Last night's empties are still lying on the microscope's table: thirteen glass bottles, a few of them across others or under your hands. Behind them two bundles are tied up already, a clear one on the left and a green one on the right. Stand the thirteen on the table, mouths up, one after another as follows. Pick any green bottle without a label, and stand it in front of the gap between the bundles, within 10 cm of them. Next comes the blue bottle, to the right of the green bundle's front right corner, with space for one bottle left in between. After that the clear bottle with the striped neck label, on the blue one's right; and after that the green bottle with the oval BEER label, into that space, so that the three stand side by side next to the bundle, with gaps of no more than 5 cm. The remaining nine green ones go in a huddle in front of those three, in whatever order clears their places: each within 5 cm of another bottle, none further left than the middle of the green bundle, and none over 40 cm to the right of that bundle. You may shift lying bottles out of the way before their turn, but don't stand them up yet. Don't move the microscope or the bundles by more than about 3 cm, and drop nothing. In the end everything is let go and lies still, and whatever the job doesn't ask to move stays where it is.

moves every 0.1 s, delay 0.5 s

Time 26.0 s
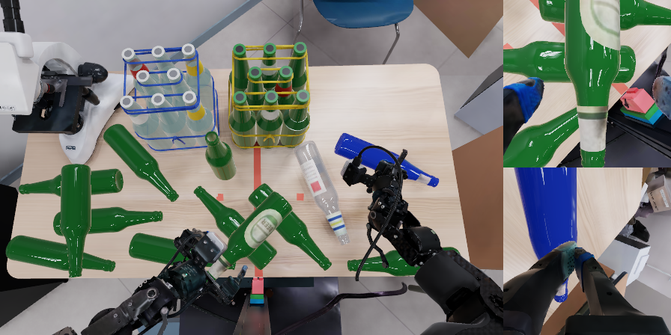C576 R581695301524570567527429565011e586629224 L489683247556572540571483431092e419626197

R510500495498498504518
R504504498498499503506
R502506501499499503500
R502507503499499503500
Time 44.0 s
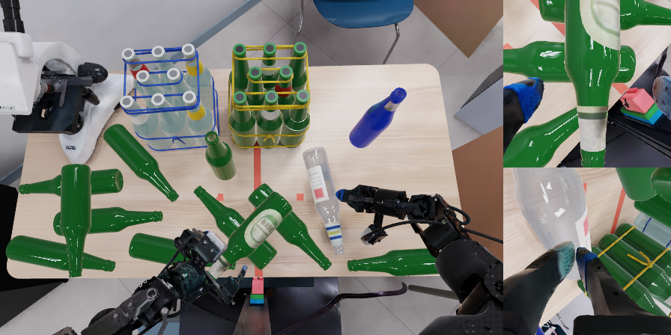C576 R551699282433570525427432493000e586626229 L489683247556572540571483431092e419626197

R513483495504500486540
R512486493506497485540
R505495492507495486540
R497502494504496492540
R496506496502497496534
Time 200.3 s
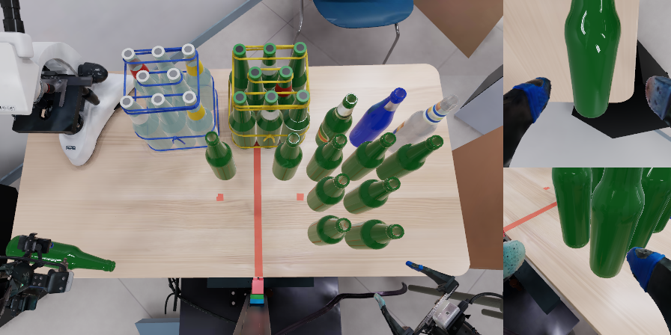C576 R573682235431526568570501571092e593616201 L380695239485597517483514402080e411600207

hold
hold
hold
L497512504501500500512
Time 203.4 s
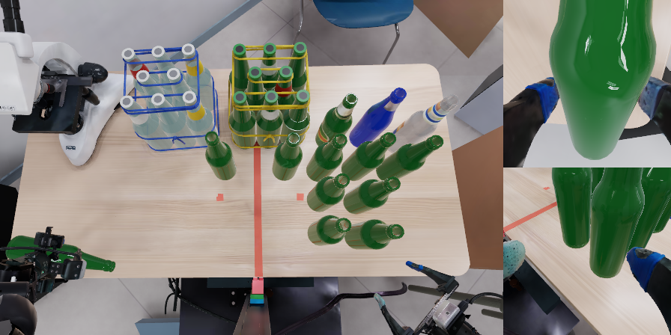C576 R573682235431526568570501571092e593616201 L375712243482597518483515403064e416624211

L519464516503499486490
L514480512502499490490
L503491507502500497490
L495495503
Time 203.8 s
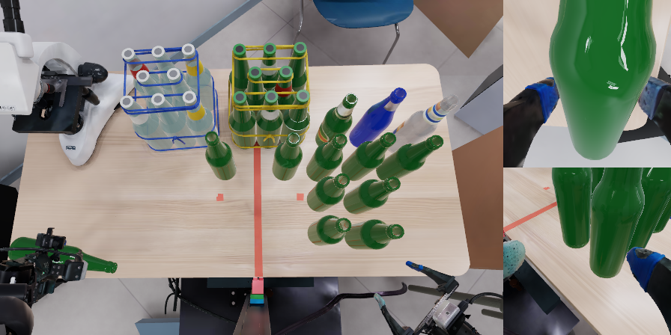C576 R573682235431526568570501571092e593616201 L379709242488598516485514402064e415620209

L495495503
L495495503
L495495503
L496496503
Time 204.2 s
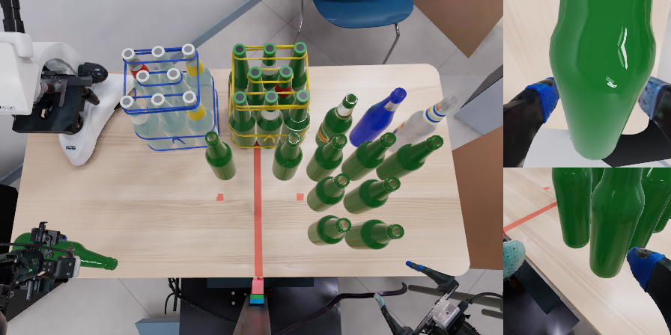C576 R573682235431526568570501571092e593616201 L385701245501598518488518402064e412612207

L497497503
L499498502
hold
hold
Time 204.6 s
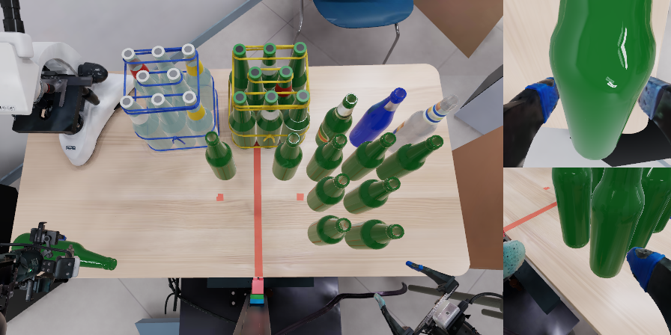C576 R573682235431526568570501571092e593616201 L384700245500598518488518402064e412612207

hold
hold
L514496506501500494490
L528492512502499487490
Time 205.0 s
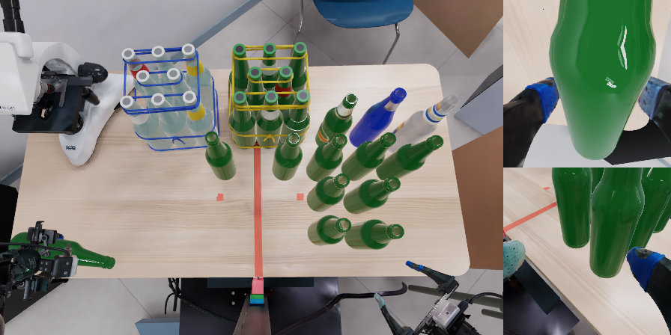C576 R573682235431526568570501571092e593616201 L383700246500598519488519402064e412611207

L524493511502499489490
L524494511502499490490
L529493512502499488490
L531492513503499487490
L532493512503499487490
L533493511502499488490
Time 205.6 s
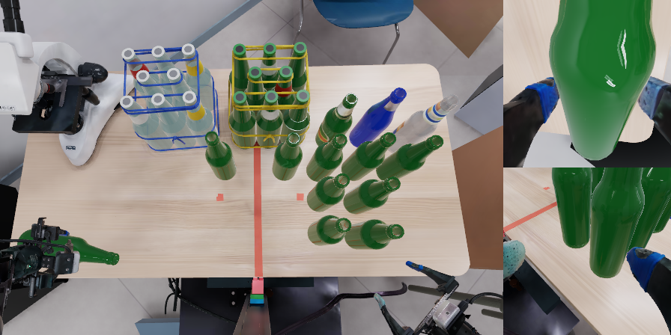C576 R573682235431526568570501571092e593616201 L391698249512597522491523403064e412610207

L537493510502499487490
L538493510503499487490
L537494508502499487490
L538494508502500487490
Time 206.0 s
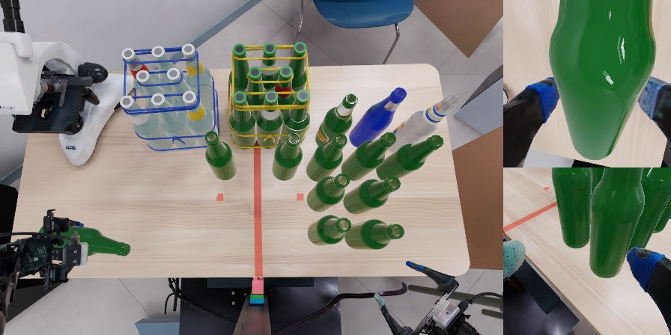C576 R573682235431526568570501571092e593616201 L401695254526593526498527404064e412610207

L526496506501500492490
L528496505501499491490
L535496506501498489490
L542494508502499487490
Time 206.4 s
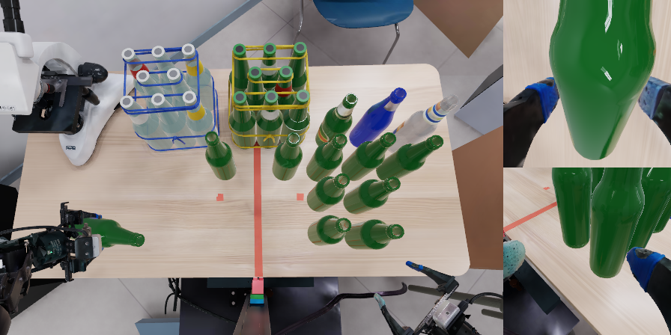C576 R573682235431526568570501571092e593616201 L415692259540586530505531405064e411609207

L529496505501500491490
L529496503501500491490
L535495505501498489490
L543493507502499486490
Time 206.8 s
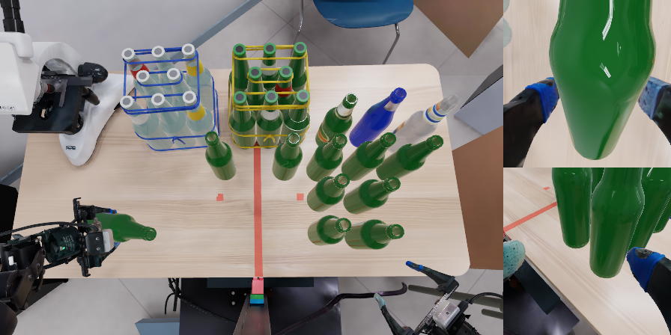C576 R573682235431526568570501571092e593616201 L425690262549581533511532406064e412610207

L531495504502500490490
L529495504501499491490
L535494506501498490490
L544491507502498487490
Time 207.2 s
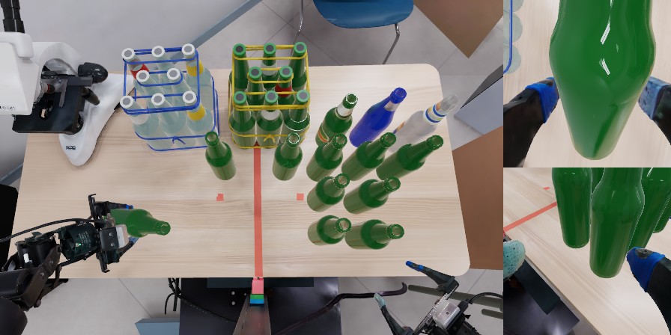C576 R573682235431526568570501571092e593616201 L436689264557574536517532407064e412612207

L532493504502499490490
L530493504502499491490
L535493505501498490490
L545490506501498486490
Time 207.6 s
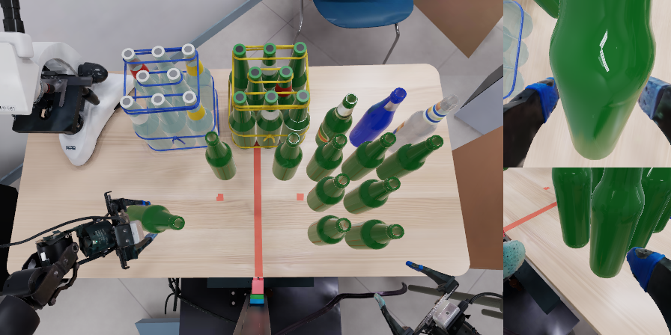C576 R573682235431526568570501571092e593616201 L447687266564567538522531408064e413614207

L532492504501499490490
L530491505501499491490
L536491506501498490490
L546488506502498487490
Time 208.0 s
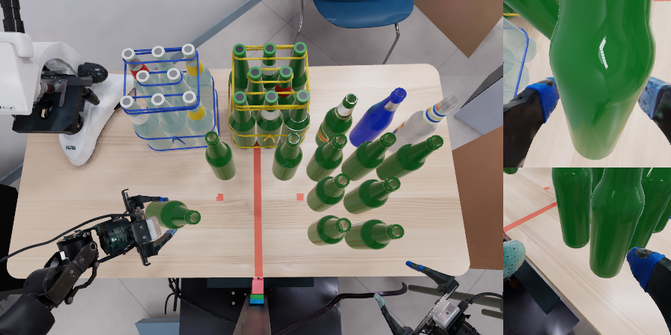C576 R573682235431526568570501571092e593616201 L458686268569560541529530409064e414619207

L533490503501499490490
L531490503500498491490
L536490505500497490490
L546487505501498487490
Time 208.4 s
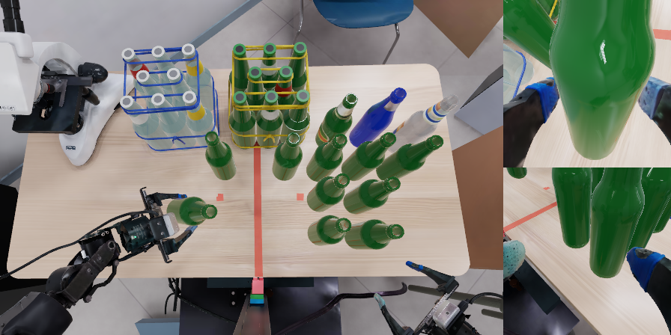C576 R573682235431526568570501571092e593616201 L470685270573552544534527410064e416624207

L533489502501499490490
L531490503500498491490
L536490505499497490490
L546488504499498487490
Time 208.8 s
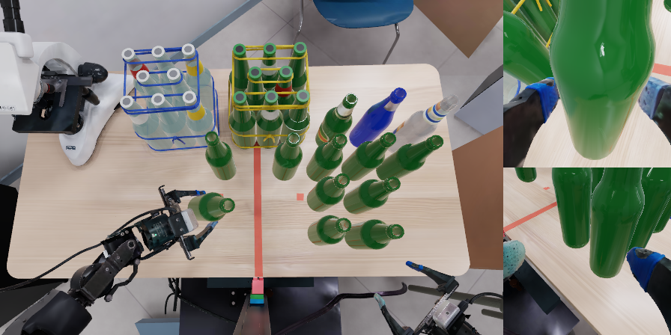C576 R573682235431526568570501571092e593616201 L481683272576545547541523412064e420630207

L532489503501499491490
L530492503500498492490
L535494505499496491490
L545492505499496488490
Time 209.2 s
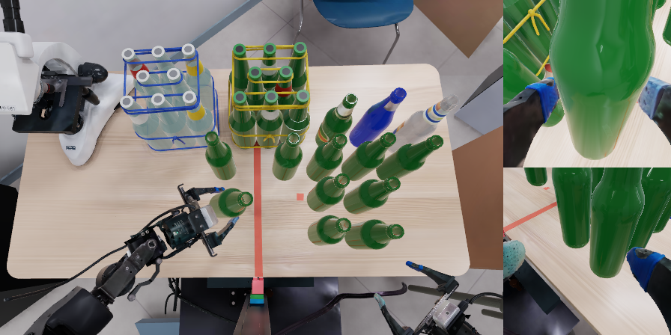C576 R573682235431526568570501571092e593616201 L493682274578539549546518413064e425636208

L532492502500499491490
L527499504499498492490
L528503506499496492490
L532503505499497491490
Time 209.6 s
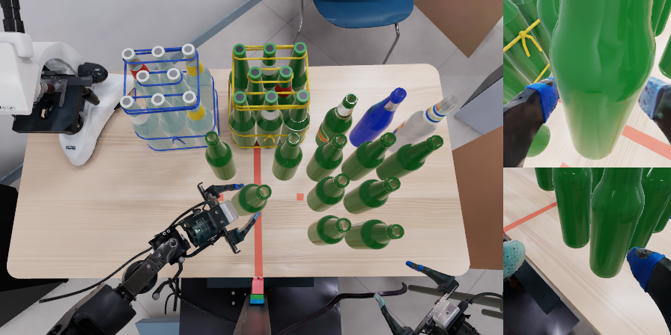C576 R573682235431526568570501571092e593616201 L504681277578532553552512416064e432643210

L525498501500500493490
L514501502501500496490
L510502503502499496490
L511503501501500496490e514505500
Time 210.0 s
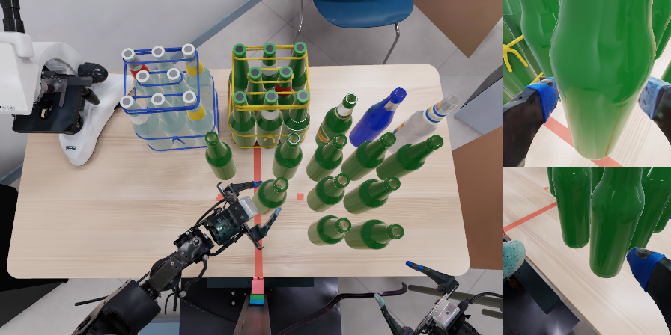C576 R573682235431526568570501571092e593616201 L514684279577528557558505419064e440648211

L512501500501501496490
L511499500501500495490
L510499500502501495490
L510499500502501496490
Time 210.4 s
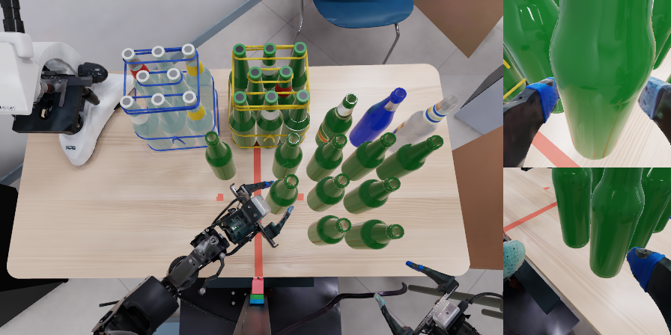C576 R573682235431526568570501571092e593616201 L519688280577526559560501420064e446651212

L510501500
L509502498
L508501497
L507500496
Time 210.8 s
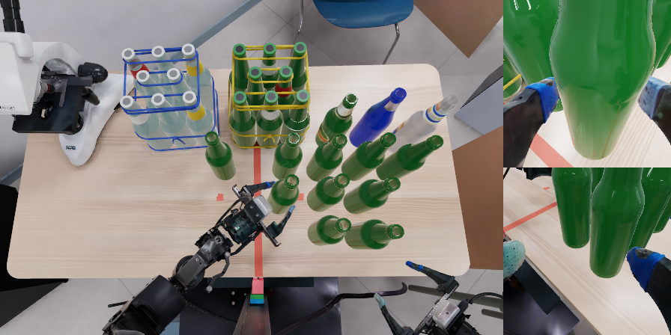C576 R573682235431526568570501571092e593616201 L520690281577523560561500421064e449652213

L507500496
L507500496
L507500496
L505500497
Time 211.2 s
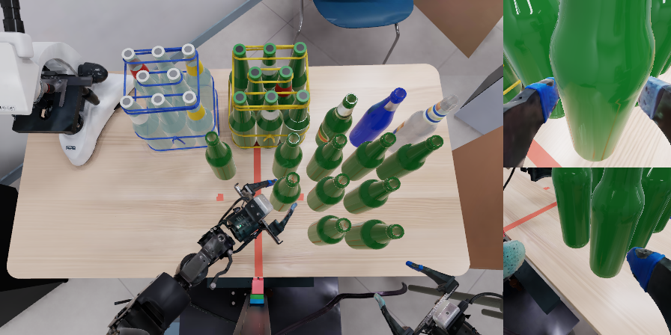C576 R573682235431526568570501571092e593616201 L521690282577520560562500421064e451652214

L503500497
L503500497
L502500498
L502499499
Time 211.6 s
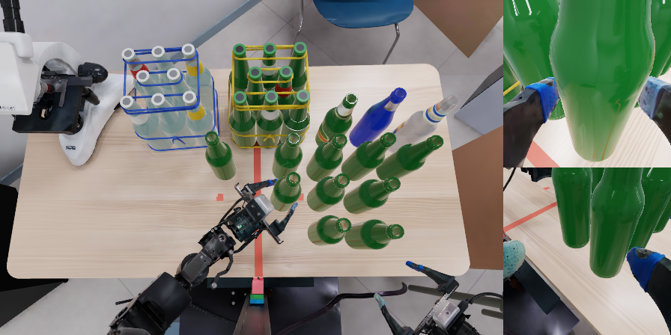C576 R573682235431526568570501571092e593616201 L522690282577520560562501421064e451653214

hold
hold
L501500499499500499530
L500500499499500500530
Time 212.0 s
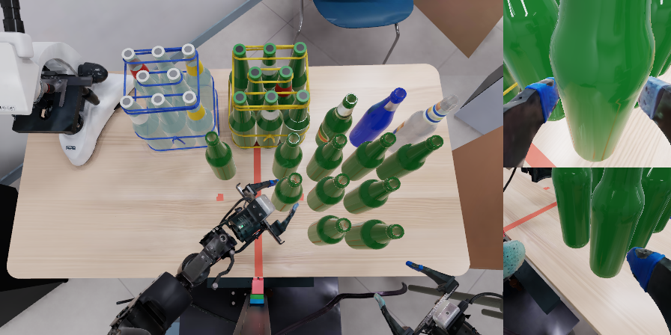C576 R573682235431526568570501571092e593616201 L522690281577520560561501421064e452653214

L499500501500499500524
L497501502500499500506
L497500502
L497500502
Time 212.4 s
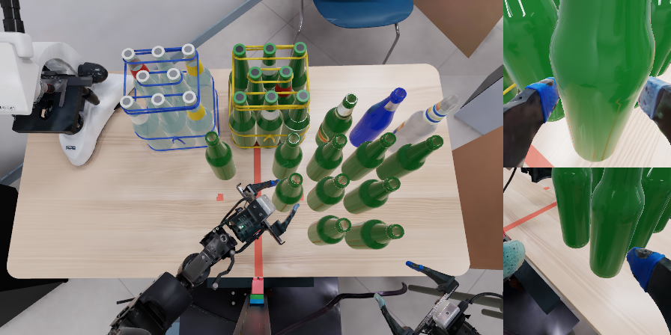C576 R573682235431526568570501571092e593616201 L523690281578520559560500420068e452653214

hold
L488497493
L480495486
L480496486
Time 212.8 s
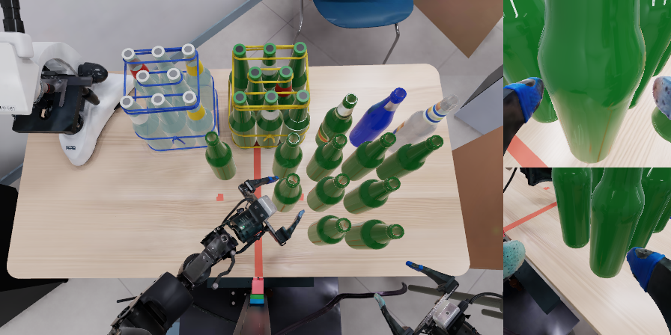C576 R573682235431526568570501571092e593616201 L523690281578520559560499420091e451652213

L484496488
L487495490
L487497491
L490497493
L491497495
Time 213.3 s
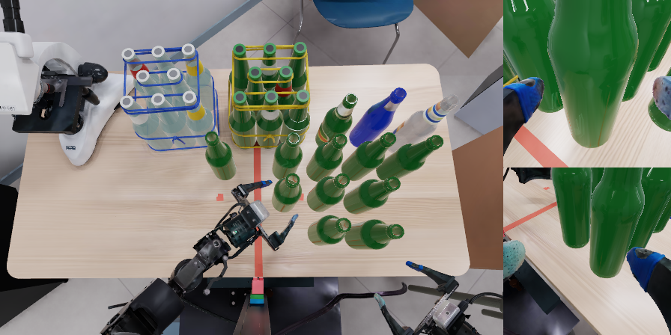C576 R573682235431526568570501571092e593616201 L518689277578521559560499420091e447651210

L493497496
L493498496
L493498496
L493498496
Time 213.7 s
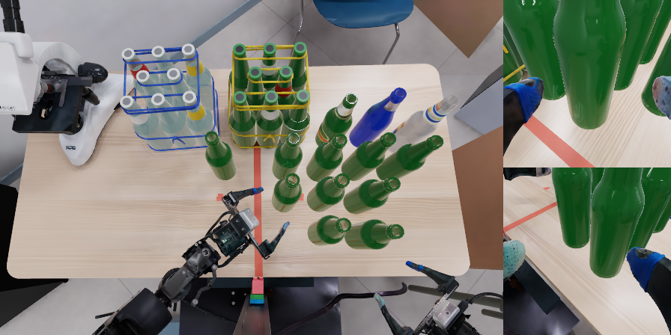C576 R573682235431526568570501571092e593616201 L513688273578521558560499420091e442650207

L495498497
L497499499
hold
hold
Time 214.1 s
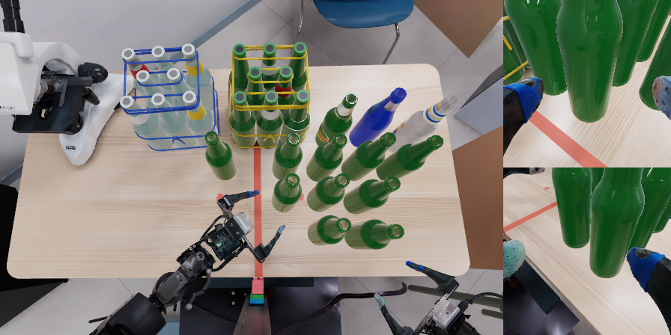C576 R573682235431526568570501571092e593616201 L511687271578521558560499420091e440648205

hold
hold
hold
hold
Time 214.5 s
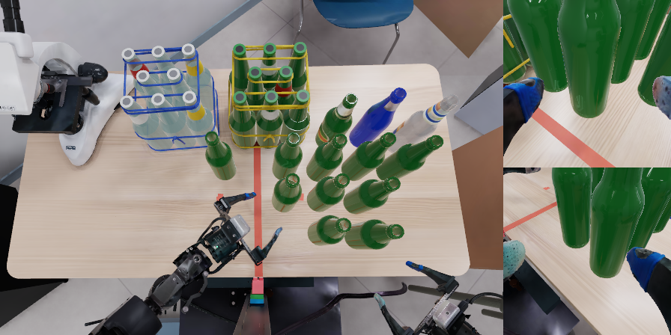C576 R573682235431526568570501571092e593616201 L510687270578521559560499420091e439648204

hold
hold
hold
hold
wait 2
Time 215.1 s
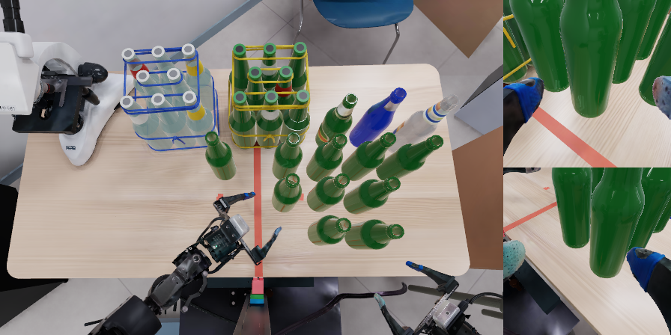C576 R573682235431526568570501571092e593616201 L510687271578521559560499420091e439648204

hold
hold
hold
hold
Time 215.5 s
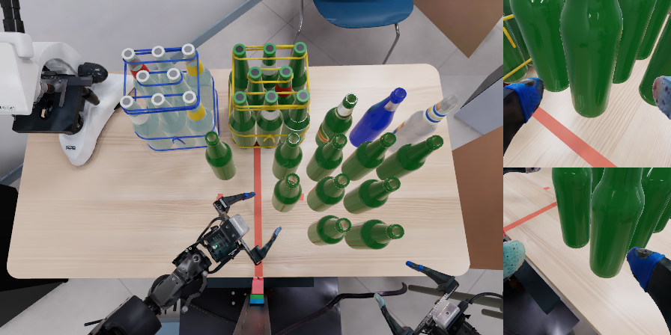C576 R573682235431526568570501571092e593616201 L510687271578521559560499420091e439648204

done
